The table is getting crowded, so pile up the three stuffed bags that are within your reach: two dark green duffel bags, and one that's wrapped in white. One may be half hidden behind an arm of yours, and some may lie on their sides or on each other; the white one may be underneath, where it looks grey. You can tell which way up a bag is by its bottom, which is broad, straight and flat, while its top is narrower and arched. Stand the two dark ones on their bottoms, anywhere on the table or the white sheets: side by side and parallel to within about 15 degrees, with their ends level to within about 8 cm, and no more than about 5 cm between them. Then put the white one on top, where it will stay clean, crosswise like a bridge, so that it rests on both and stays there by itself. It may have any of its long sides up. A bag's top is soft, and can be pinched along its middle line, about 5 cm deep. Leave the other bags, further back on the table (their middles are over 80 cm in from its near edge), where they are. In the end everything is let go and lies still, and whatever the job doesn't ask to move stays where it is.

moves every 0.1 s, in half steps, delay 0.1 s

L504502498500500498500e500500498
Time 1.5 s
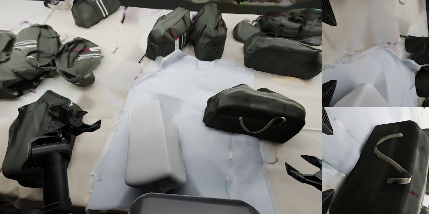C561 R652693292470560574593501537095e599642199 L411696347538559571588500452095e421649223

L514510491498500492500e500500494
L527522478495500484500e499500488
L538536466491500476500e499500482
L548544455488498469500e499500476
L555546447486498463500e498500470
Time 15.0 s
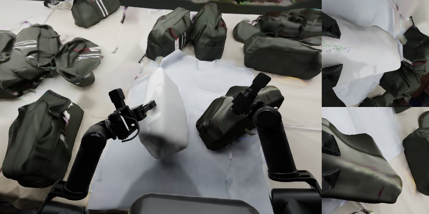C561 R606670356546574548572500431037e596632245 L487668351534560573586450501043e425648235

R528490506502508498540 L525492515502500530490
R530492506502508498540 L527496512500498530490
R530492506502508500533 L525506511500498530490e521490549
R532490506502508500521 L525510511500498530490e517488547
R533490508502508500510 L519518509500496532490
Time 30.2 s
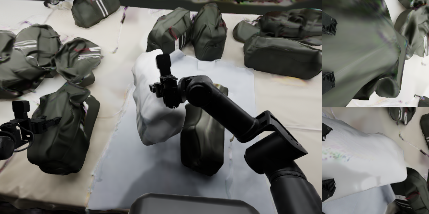C561 R497646367481571568596501526045e575607275 L366689343505573568600500493045e381611222

R524396535506490504490 L623464555508508500490
R524402531506490504490e527428516 L623464553508508500490
R526408529504492504490e527428514 L625464549508508498490
R530412528506492502490 L625466547508508498490
R531420524506492500490 L625468545508506498490e528540530
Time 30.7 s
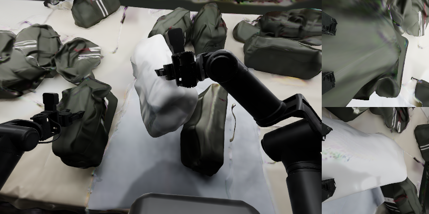C561 R505629373474570566594502535045e580593279 L396687351508573568599499489045e384616227

R527424520504490502490 L625468543508506498490e534544534
R523430519504492504490 L610466540508506498490
R521436517504496504490 L592464537508506498490
R513450511 L562468529508504500490
R504460508504496502490 L543472524508502500490
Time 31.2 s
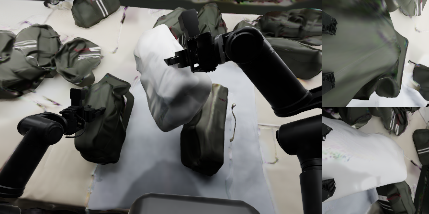C561 R512619376471571565592501540045e583584279 L420687355511572568599499485046e390624233

R496468504504496502490 L519474519506500500490
R494474504 L507474518506500498490
R492480504 L501472518508500500490
R492480502 L499474518508500500490
R490480503 L499474516506500500490
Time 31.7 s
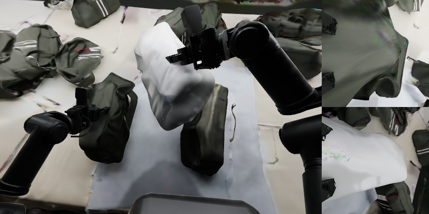C561 R513618376470570565591501541045e584583279 L422686356511572568599499484046e392626235

R490482503 L499474516
R492488500 L499478514
R494492500 L498486508
R498496500 L500494504
L498496502
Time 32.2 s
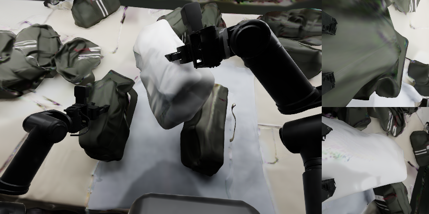C561 R512615377470569565591501541045e584582279 L422684357512571570599499484046e392625235

hold
hold
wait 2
R516486501500494500490 L530498504
R530470502500488500490 L559498509502504500490
R558460503500488498490 L605496510502508498490
